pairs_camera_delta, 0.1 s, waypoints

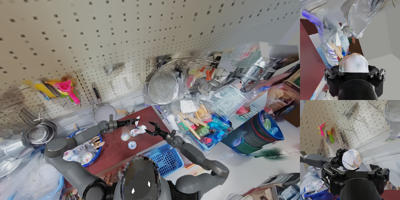R -29 214 1121, -88 -47 5, 29 -45 84, 102. L -93 179 1128, 96 -11 26, 20 -41 -89, 91. Camera 1245, 2 -66 -75

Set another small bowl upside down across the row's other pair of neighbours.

R: position x=-17 y=+48 z=+5 rotation rx=-3.8 ry=+11.5 rz=-9.0 | L: position x=-32 y=+21 z=+27 rotation rx=+5.4 ry=-10.3 rz=+11.2 grip=-16
